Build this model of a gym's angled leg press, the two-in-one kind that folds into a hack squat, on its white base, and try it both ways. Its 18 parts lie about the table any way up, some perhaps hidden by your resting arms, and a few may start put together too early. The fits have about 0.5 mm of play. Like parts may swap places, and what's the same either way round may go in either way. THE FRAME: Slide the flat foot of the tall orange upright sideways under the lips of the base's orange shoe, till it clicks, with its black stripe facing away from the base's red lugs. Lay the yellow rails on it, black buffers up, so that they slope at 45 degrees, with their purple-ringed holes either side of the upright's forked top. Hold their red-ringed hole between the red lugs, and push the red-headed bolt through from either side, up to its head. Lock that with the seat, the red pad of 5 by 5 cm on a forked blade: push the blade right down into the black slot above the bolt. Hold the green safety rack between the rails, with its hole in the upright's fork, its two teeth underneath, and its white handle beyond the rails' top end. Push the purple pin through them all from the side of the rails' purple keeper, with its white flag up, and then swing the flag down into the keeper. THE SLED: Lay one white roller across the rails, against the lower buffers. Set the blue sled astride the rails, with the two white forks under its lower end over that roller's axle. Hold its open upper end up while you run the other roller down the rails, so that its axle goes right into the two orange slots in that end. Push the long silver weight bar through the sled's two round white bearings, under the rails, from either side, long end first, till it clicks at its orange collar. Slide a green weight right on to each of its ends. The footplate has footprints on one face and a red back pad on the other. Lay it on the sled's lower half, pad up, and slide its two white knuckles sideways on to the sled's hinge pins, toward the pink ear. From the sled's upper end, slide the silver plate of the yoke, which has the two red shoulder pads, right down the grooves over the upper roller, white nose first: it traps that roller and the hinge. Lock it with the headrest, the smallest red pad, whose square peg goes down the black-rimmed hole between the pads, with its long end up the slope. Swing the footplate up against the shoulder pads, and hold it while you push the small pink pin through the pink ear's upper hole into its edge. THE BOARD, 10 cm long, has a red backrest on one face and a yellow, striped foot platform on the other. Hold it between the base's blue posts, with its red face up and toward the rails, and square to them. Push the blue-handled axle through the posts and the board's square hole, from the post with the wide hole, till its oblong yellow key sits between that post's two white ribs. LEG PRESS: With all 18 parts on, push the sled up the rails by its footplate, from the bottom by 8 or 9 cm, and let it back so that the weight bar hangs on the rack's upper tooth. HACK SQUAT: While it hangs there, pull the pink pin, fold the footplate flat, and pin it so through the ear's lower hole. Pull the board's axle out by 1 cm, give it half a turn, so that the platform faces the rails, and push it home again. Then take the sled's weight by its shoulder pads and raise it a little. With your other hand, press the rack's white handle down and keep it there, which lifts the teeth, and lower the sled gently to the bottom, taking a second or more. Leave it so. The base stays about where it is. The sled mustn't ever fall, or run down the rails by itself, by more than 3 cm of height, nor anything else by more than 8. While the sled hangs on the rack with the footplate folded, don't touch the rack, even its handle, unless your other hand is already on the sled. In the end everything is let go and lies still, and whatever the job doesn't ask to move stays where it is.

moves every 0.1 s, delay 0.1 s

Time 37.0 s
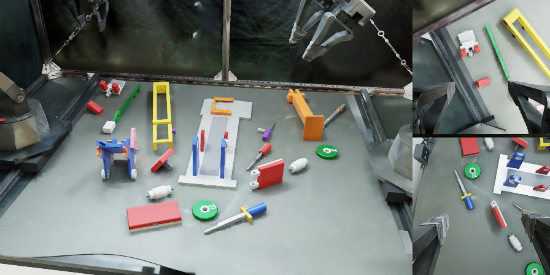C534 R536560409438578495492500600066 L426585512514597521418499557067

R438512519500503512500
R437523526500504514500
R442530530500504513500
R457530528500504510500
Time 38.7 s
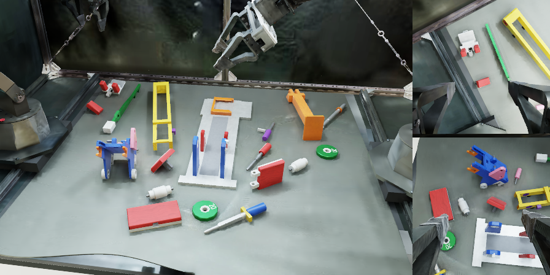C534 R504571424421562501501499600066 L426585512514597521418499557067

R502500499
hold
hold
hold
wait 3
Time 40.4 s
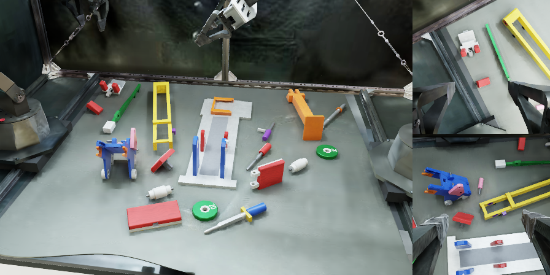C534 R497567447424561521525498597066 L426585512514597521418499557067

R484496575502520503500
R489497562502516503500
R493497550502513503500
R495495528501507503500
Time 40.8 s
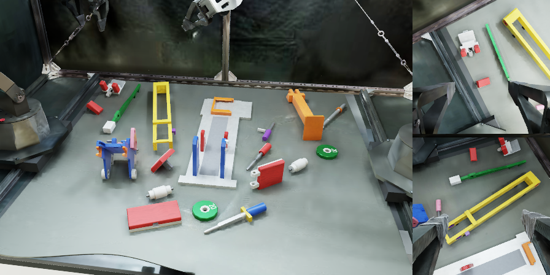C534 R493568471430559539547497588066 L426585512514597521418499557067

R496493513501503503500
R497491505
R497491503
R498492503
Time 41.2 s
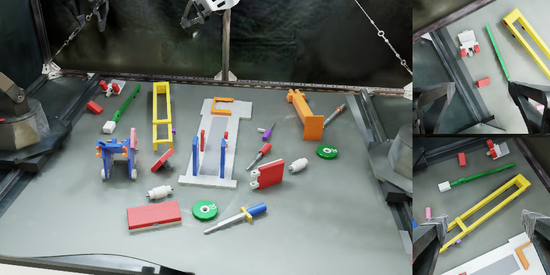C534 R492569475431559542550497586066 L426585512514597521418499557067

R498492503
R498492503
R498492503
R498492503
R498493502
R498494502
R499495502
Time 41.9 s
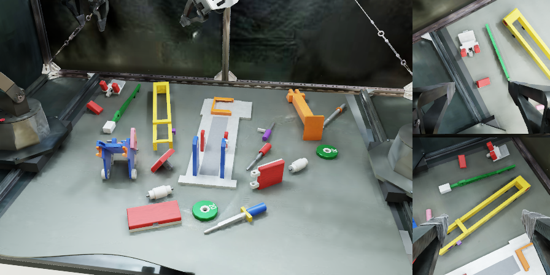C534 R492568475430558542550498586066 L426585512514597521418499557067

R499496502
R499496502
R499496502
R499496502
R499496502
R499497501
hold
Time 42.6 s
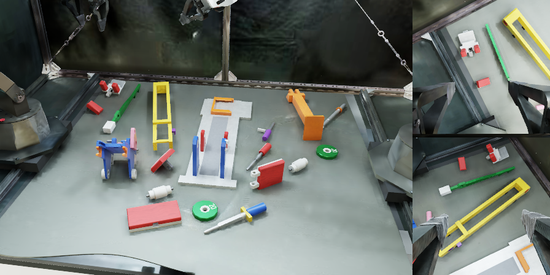C534 R492567476430557543551498586066 L426585512514597521418499557067

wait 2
R509488496499501499500
R519477492498502498500
R540471483497504497500
R555470477497505496500
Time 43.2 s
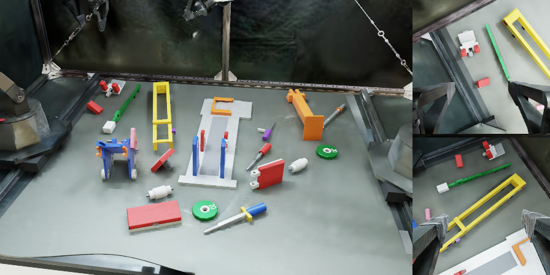C534 R496563475432559544553498585066 L426585512514597521418499557067

R565480472496506495500
R569491472495507493500
R572499475495508492500
R572505477496508492500
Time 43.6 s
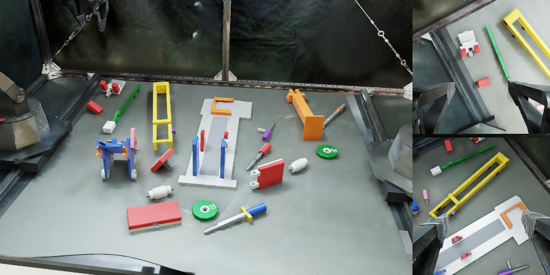C534 R518554467439564547561501579066 L426585512514597521418499557067

R573510480496509493500
R573515482496509492500
R570518486497509493500
R566521488497509493500
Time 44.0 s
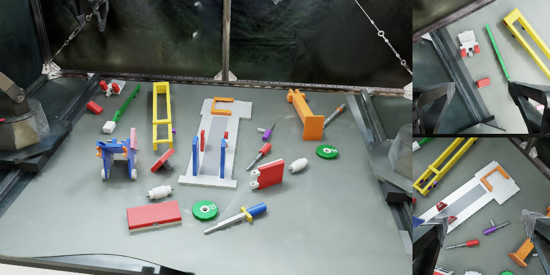C534 R544553461448569550570502571066 L426585512514597521418499557067

R552521492498507493500
R540521495498506493500
R522517497499503494500
R509513498500501495500
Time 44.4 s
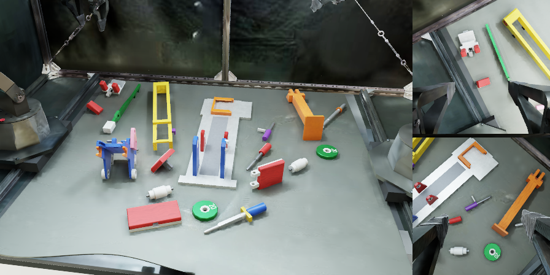C534 R562557458455572553577501564066 L426585512514597521418499557067

R502511498500499496500
R500511498500499496500
R499510499500499496500
R499510499500499496500
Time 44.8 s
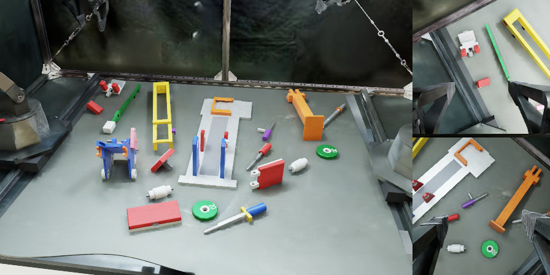C534 R564557458456572553577501563066 L426585512514597521418499557067

R498510498500499496500
R498510498500499496500
R499510499500499496500
R499510499500499496500
R499510499500499496500
R499510499500499496500
R499510499500499496500
R498510499500499496500
R499510499500499496500
R499510499500499496500
R499510499500499496500
R499510499500499496500
R499510499500499496500
R498508499500499497500
R498507499500499497500
R498507499500499497500
R499507499500500497500
R499507499500500497500
R498507499500499497500
R499509498501494487475
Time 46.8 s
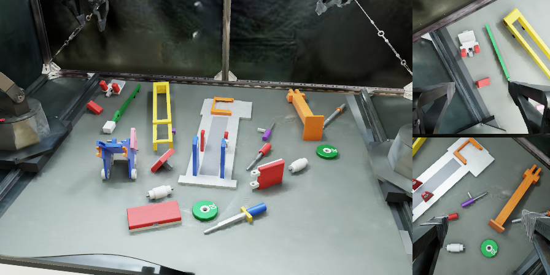C534 R564558458456573553577501563066 L426585512514597521418499557067

R500511495502488477475
R498517498501482468486
R497523501500478465500
R497528505497476464500
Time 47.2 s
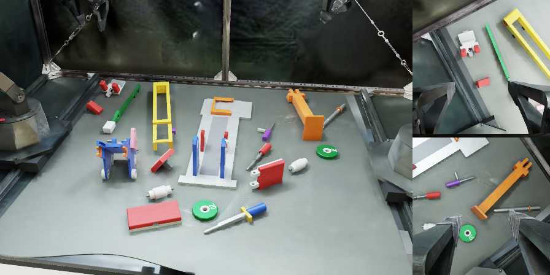C534 R564562457469582548561479576042 L426585512514597521418499557067

R499530507494475465500
R500531508490473467500
R500532508487472469500
R501532508484472473500
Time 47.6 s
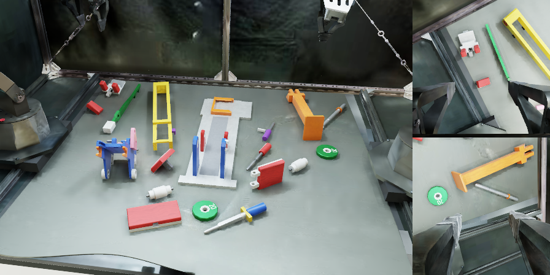C534 R563573459493594534519468593042 L426585512514597521418499557067

R501533509481471475500
R502532509477470480500
R503531509474470483500
R504531509472470488500
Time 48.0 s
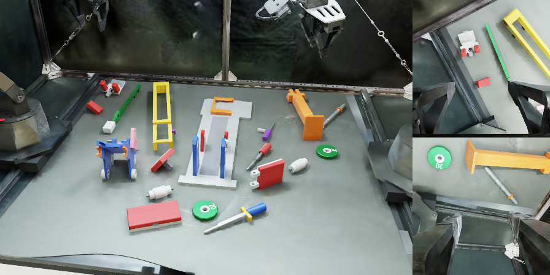C534 R564585463513598512473492596042 L426585512514597521418499557067

R504531509470470491500
R504530508468471497500
R504530508467472501500
R505529508466473506500
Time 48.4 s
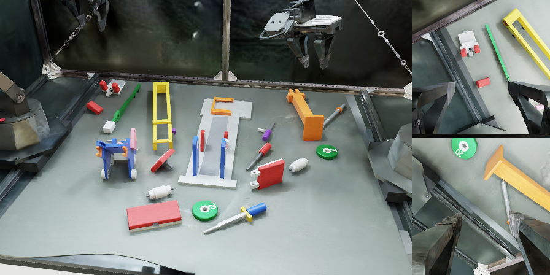C534 R565596467523596483439528574042 L426585512514597521418499557067

R505528507466474510500
R504527507466476516500
R504527507467477519500
R504527508469480524500
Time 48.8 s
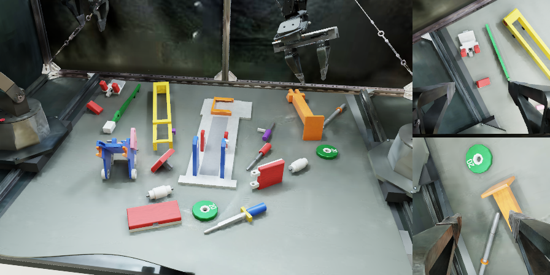C534 R567608471521585452414539533042 L426585512514597521418499557067

R504527508470482527500
R504529507474486529500
R505531506477489528500
R502529503485494519500
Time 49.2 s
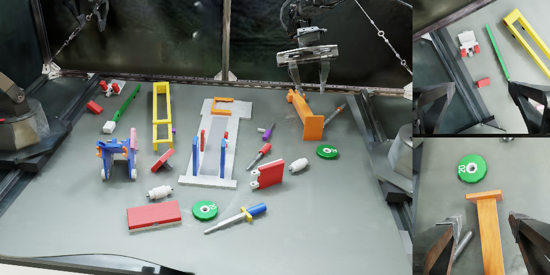C534 R569619474508570429401513502042 L426585512514597521418499557067

R501526500491498510500
R498513498496499505500
R499503496
R500498496
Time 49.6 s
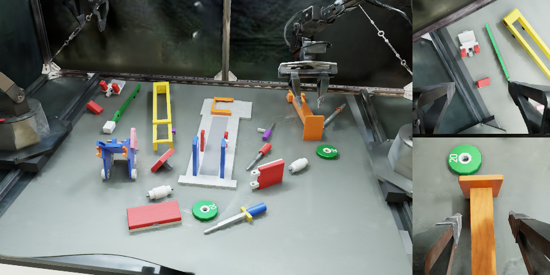C534 R569628476502564423400500498042 L426585512514597521418499557067

R501497495
R501497495
R501496495
R501496495
R501496495
R501496495
R501496495
R501497495
R501498497
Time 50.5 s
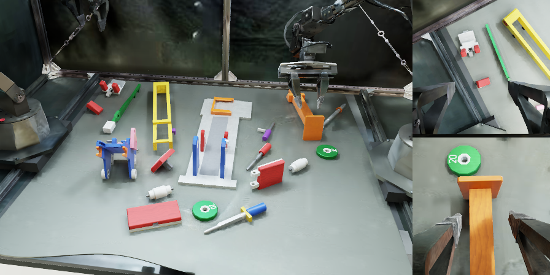C534 R569627475502563423400500498042 L426585512514597521418499557067

R500498498
R501498498
R501498498
R501498499
R501498499
R500498499
R500498499
R500498499
R500498499
R500498499
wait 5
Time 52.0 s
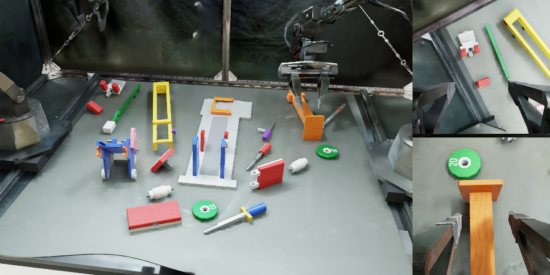C534 R569627475501563422400499498042 L426585512514597521418499557067

hold
R501502500
R501504500
R500506500
R500507501
R501508501
R501509500
R501510500
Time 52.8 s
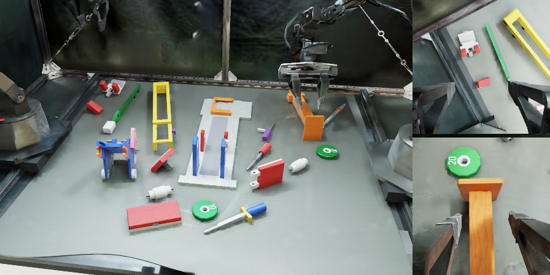C534 R569628475501563422400499498042 L426585512514597521418499557067

R501509500
R501509500
R501510500
R502511500
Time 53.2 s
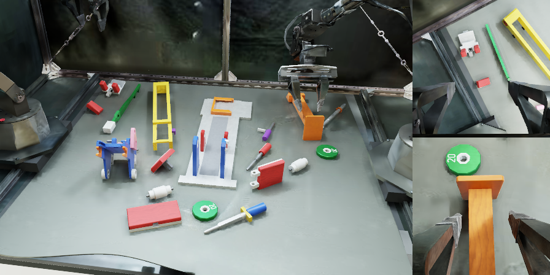C534 R569630475501563422400499498042 L426585512514597521418499557067

R502510500
R501510500
R502510500
R502510500
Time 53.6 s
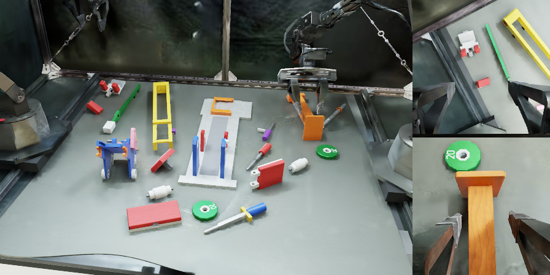C534 R569632475501563422400499497042 L426585512514597521418499557067

R502509500
R502509500
R502510500500500499500
R502510500
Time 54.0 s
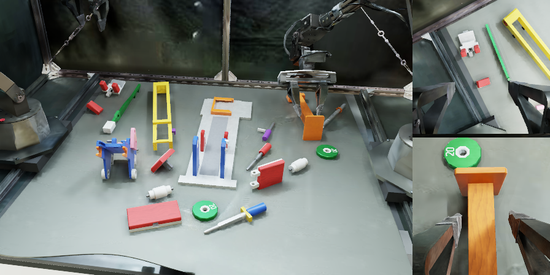C534 R569633475501563423400499497042 L426585512514597521418499557067

R502510500
R502510500
R501510499
R502510500
